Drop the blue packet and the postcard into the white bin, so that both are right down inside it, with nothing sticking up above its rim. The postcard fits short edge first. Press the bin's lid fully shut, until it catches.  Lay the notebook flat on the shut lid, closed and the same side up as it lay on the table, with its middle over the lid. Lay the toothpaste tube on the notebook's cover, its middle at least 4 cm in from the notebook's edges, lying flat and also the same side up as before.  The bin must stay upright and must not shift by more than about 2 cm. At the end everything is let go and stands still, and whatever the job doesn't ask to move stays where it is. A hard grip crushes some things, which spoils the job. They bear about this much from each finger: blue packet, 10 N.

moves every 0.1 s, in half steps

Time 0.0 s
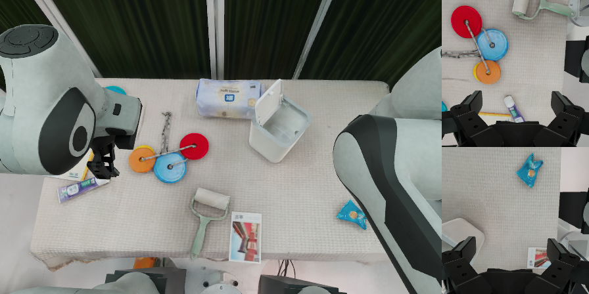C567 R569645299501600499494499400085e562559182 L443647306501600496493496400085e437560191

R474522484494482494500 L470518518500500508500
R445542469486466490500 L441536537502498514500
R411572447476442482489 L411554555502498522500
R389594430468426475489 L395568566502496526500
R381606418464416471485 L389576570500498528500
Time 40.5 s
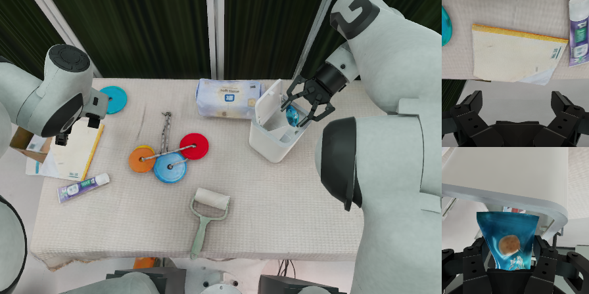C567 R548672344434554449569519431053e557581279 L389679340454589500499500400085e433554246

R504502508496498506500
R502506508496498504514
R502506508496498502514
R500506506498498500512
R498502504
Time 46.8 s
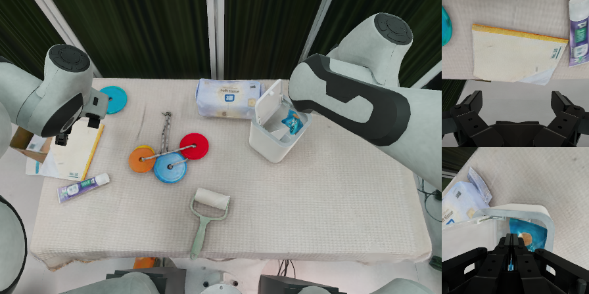C567 R553666350482597517573525436001e566553234 L389679340454589500499500400085e433554246

R502528500
R502530502
R502532502
R502532504
R502530506
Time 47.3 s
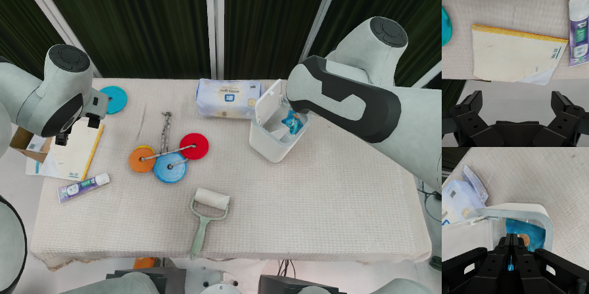C567 R553669350482597515572523435001e565554236 L389679340454589500499500400085e433554246

R502530508
R500532508
R500530508
R500532508
R498532508
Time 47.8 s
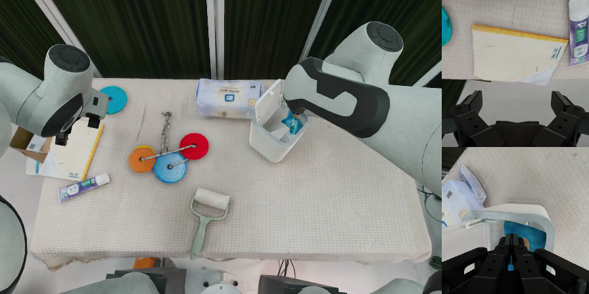C567 R553672350482597515572523435001e563554238 L389679340454589500499500400085e433554246

R498530506
R498530506
R498532506
R498530506
R498532506
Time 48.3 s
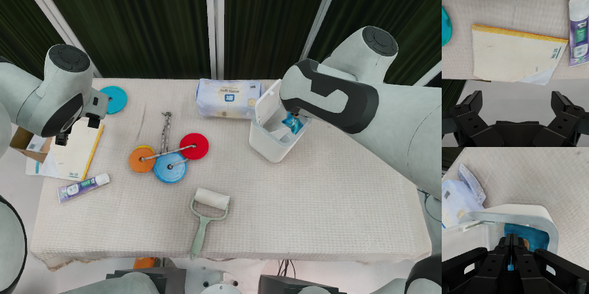C567 R552675351482597515572524435001e561555240 L389679340454589500499500400085e433554246

R498534506
R498534506
R500536506
R500536506
R502532506
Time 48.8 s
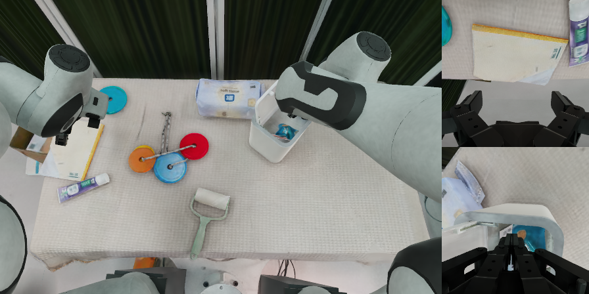C567 R551678351481597515572524435001e558556242 L389679340454589500499500400085e433554246

R502532508
R502530508
R504528508
R504524508
R506518508
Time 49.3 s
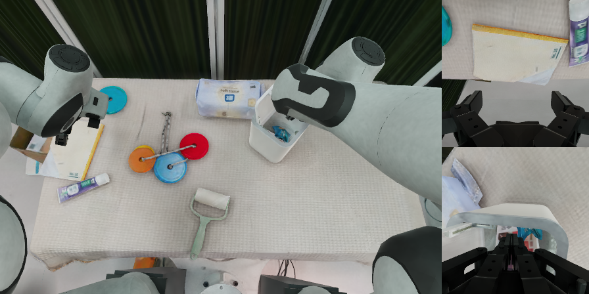C567 R551682351481597514572523435001e556557244 L389679340454589500499500400085e433554246

R506514508
R506510508
R506510510
R506510508
R506510506
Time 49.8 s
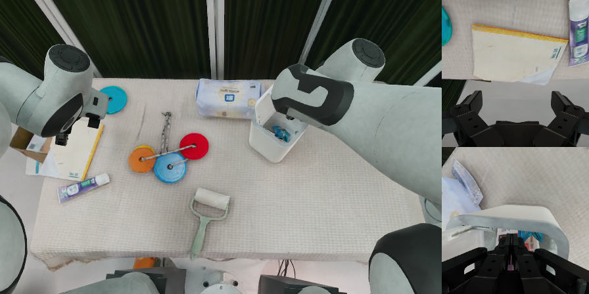C567 R551682352481597516572524435001e556557245 L389679340454589500499500400085e433554246

R504508504
R502506502
hold
hold
hold
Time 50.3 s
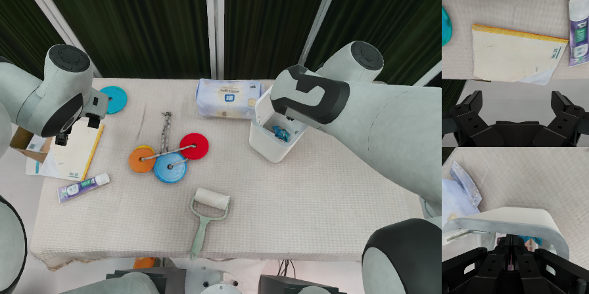C567 R552684352482597516573524436001e555557246 L389679340454589500499500400085e433554246

R498496500
R498496500
R498496500
R498496500
R498496500
R498496500
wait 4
R500472494 L508520494486494488492
R502446490 L516540488472490478492
R504412482498500500499 L524558486459484467487
R506388472496502500499 L528570488453484463492
R499364460490502498499 L530576492449482461486
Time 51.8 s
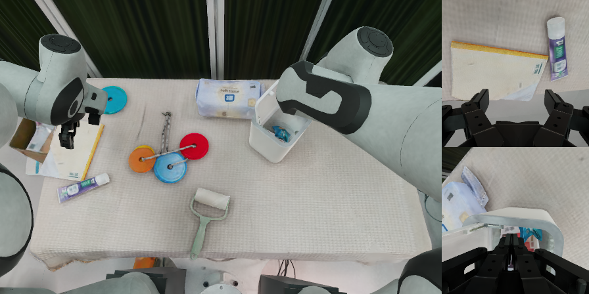C567 R552675352483597517574524437001e560555240 L392685336466593483505484401069e432556252

R491352450488502494499 L530578494449482461492
R475346454484502488499 L530580496449482459487
R459348461480504482499 L528578498449482459492
R428384505478504478499 L524576498449482459487
R405422552478504472499 L522574498451480459492
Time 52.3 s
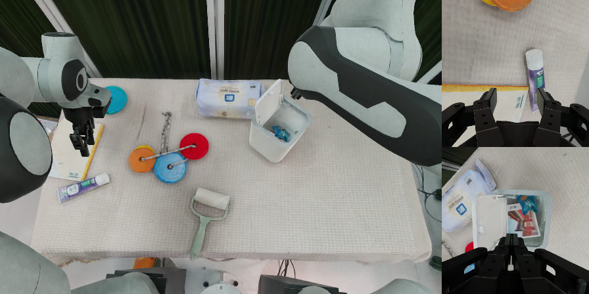C567 R546646346487599509575516435001e571552226 L398698331492587451508451413050e426567271

R389472592480504474499 L512554506466486471495
R382512618482504474499 L504536512482492480500
R390554620484504478499 L500516514492496490500
R402580614488504482499 L502498512498498494500
R439600581490504486499 L502490508
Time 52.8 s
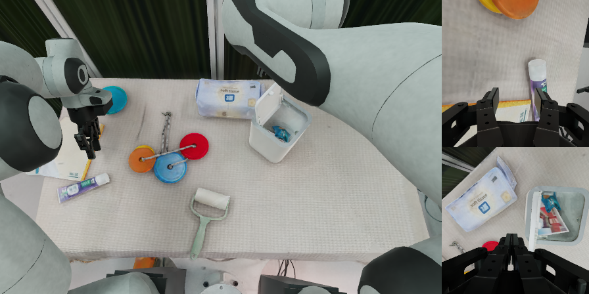C567 R524644362496600502576504435001e552557244 L400706331505578438506438422045e421577282

R471608550492504490499 L500490506
R502602518494504494499 L500494502
R522594500
R548562473
R565536449
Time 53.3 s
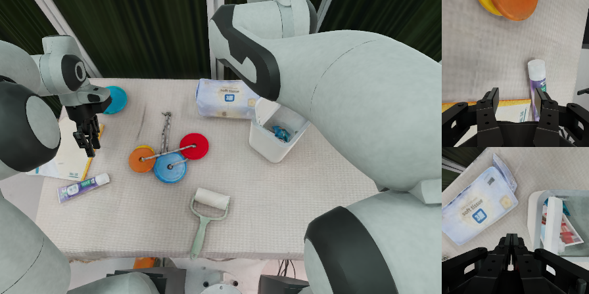C567 R524660365500600499574499433001e546562252 L400705332506578438506438422045e421577282

R577510431
R585490417
R587492409
R588504403
R582532405
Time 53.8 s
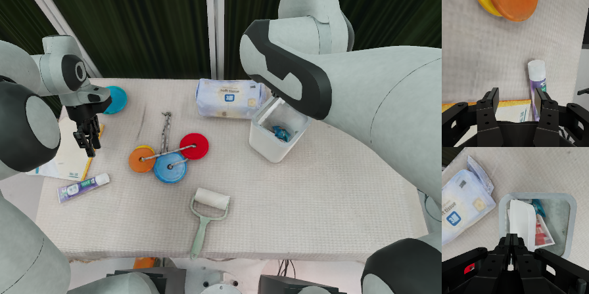C567 R539659354500600499574499432001e555557243 L400705332507579438506438422045e421577282

R579554409
R565570421
R555576431
R537572449
R523568464
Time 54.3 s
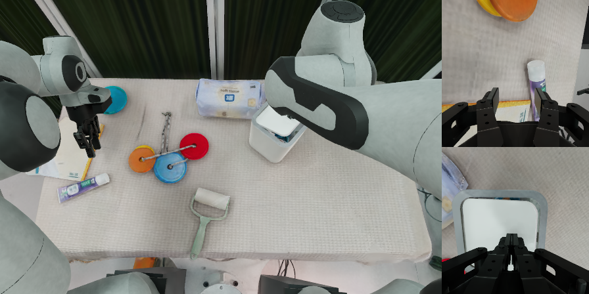C567 R548669344499600499574500432001e561554237 L400705332507578438506438422045e421577282

R514562476
R510560484
R510562488
R508566490
R508554492
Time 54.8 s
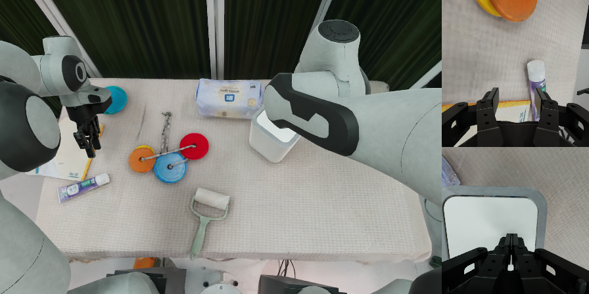C567 R549675342499600500574501433001e560555238 L400705332507578438506438422045e421577282

R506544494
R506514494
R506488494
R506458494
R506428494
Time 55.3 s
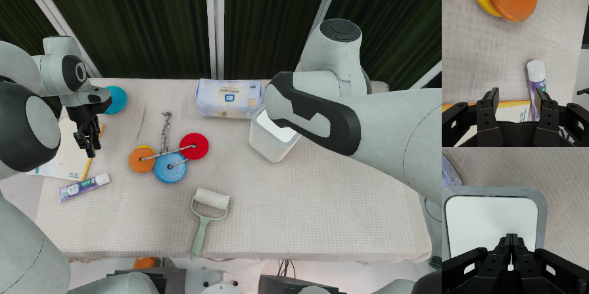C567 R549674342498600500575501434001e561554238 L400705332507578438506438422045e421577282

R506410492
R506402492
R506430488
R506460488
R506488488496502494499
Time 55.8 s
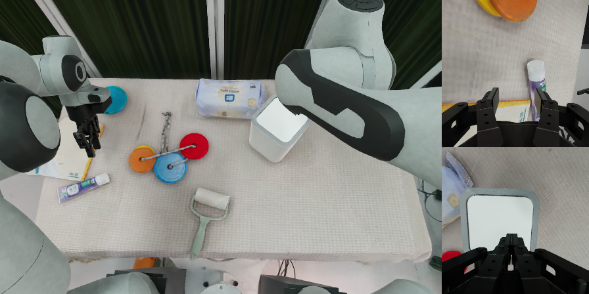C567 R549660343497600501575503434001e566553231 L400705332507578438506438422045e421577282

R506504488496502494499
R506508490496502492499
R506508490496502494499
R504508492496502494499
R502506494
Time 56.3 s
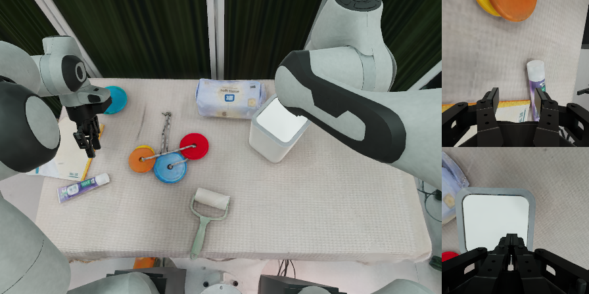C567 R550660342499600500575500434001e567553231 L400705332507578438506438422045e421577282

R500506498
R500504500
hold
hold
hold
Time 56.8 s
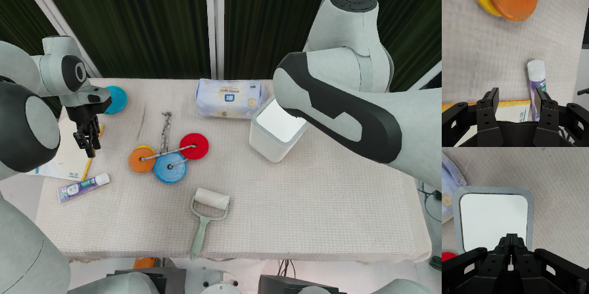C567 R550660341500600499575499433001e567553231 L400705332506579438506438422045e421577282

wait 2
R518480488504508516499 L498524502
R536462471508518530499 L498546502500498500500
R553440455513528546499 L498550502
R561424437517532560499 L498550502
R561416427519534566499 L500544504
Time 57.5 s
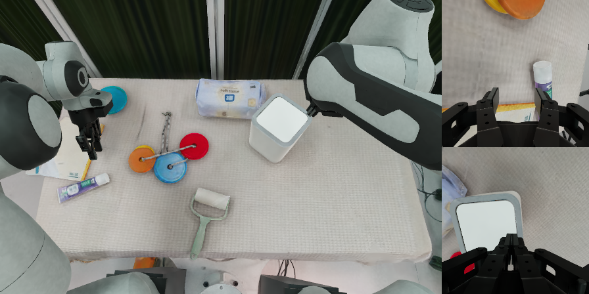C567 R559654338485599503563512423001e575553223 L400709331507579439507439421045e420578283

R557414421523532570499 L500538506
R551414419523532570499 L500534508
R547414419525532570499 L498534510
R545414421525532570499 L488528510
R545412421525530570499 L478524512
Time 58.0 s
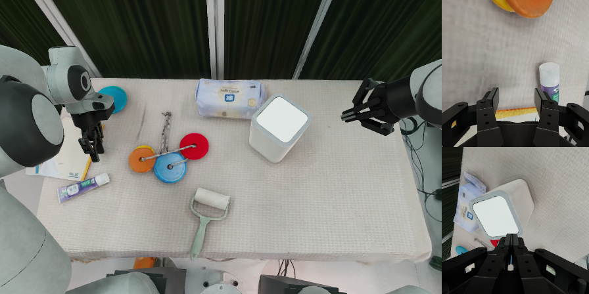C567 R573640327453586521533539414001e592559198 L400713331507579439507439421045e420580285

R543414425523528566499 L470518514
R541416429523528562499 L464516517
R521436450519518544499 L462516519
R503458466514510528499 L460516519
R488476482510502516499 L458516519
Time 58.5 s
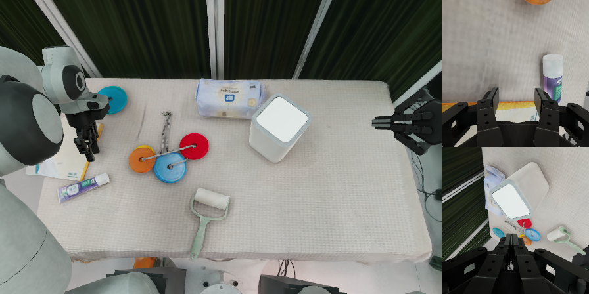C567 R582630318436568536508552415001e598569179 L395713332507580440509439421045e419581285

R484486492508500510499 L456516517496504496500
R486492496506500508499 L454516517496504496500
R490490498506500506499 L454514515496504496500
R494490498506500504499 L454514513494504496500
R498492498506500502499 L454514511494504496500
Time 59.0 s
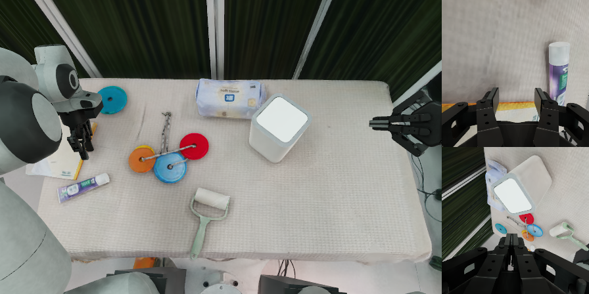C567 R580629317434566536507553415001e598570178 L391713333507580441510440420045e418582286

R500494498 L462514509494504496500
L470512506494504496500
L476488504492504494500
L478462504492504494500
L458440507492486488500
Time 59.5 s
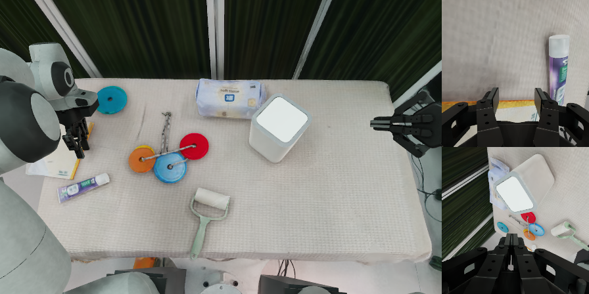C567 R580628317434565538506555417001e598571176 L387711334507580440510440421045e415583286

L438424509492468482500
L402436512491430468500
L376458516491398454500
L356486522491378446500
L346512530489370442500
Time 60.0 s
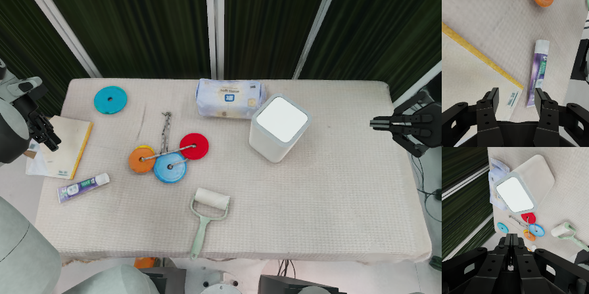C567 R580628317434565538506555417001e598571176 L369698334550573453537434435045e401590282

L347526536489368440500
L353530544489370440500
L371546544489376442500
L389558540491380444500
L425564533495402452500
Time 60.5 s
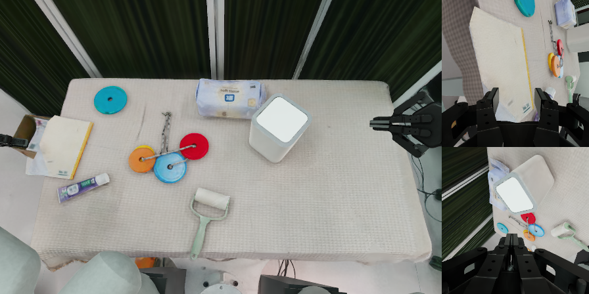C567 R580629317434565538506555417001e598571176 L343704338586549513551416480045e374615272

L454564527497422460500
L478542526500454474500
L498520524502476484500
L506502524504490490500
L504494520504496494500
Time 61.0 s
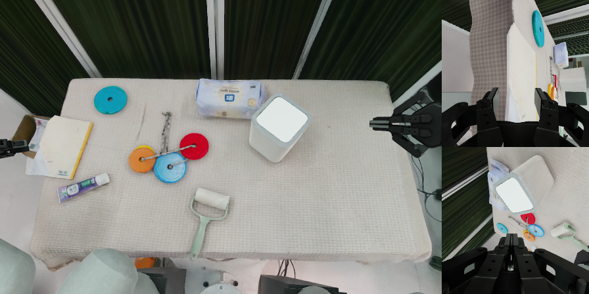C567 R580629317434565538506555417001e598571176 L339711340585539534544410495045e369621267

L502494514504498494500
L500496508504498496500
L498498506504498496500
L496500502
L496502500
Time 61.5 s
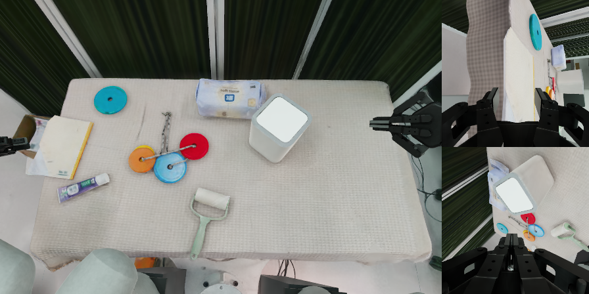C567 R580629317434565538506555417001e598571176 L340710341586538535542410494045e369622267

L496504498
L498504500
hold
hold
hold
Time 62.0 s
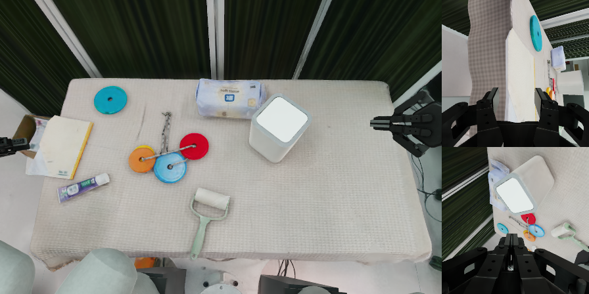C567 R580628317434565538506555417001e598571176 L339711341585537536542409494045e369623266

hold
L502496498
L502496496
L502498496
hold
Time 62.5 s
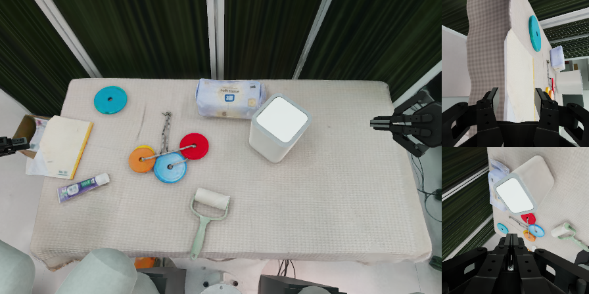C567 R580628317434565538506555417001e598571176 L339711342586537536542409493045e369623266

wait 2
L508520504
L514538512
L532542519
L548540529
L559528537
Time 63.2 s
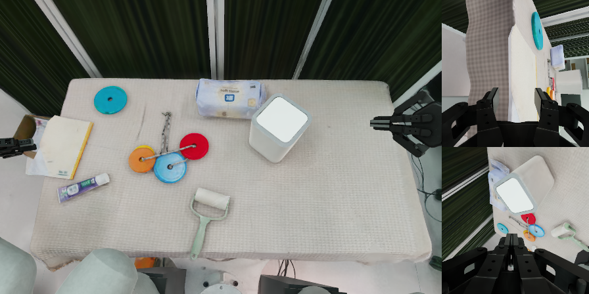C567 R580628317434565538506555417001e598571176 L342714342587535535540408494045e369625267

L565518537502498506500
L548508525502498506500
L530500512502498508500
L518486502502496508485
L512476496504496508485
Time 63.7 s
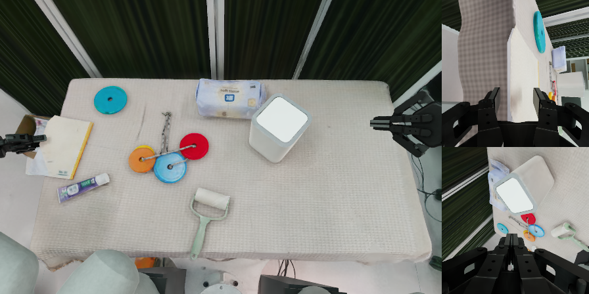C567 R580629317434565538506555417001e598571177 L350717347587535534539408495037e371623270

L516470496504496506473
L518468496504498506483
L520466496504498506470
L522468496502498506478
L530448502500498500486
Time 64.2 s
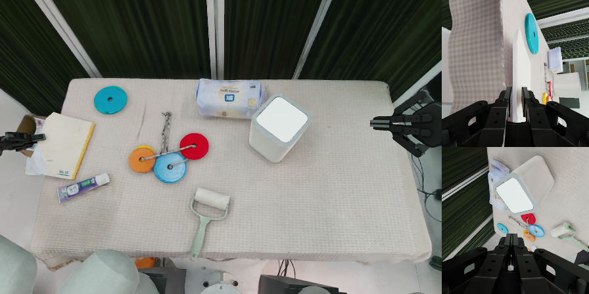C567 R580629317434565538506555417001e598571177 L351711347587534535539408494012e372617270

L536434507498498494487
L554410513496498482488
L570394517492498476490
L598376514489498466492
L620360508487498460492
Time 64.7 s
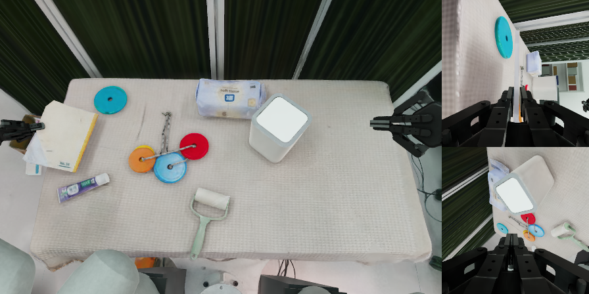C567 R580629317434565538506555417001e598571177 L359696351591523534525403497008e374609269

L620368500487498462492
L614382494487498466492
L582420489490498478492
L556452485494498488492
L534474485496496496492
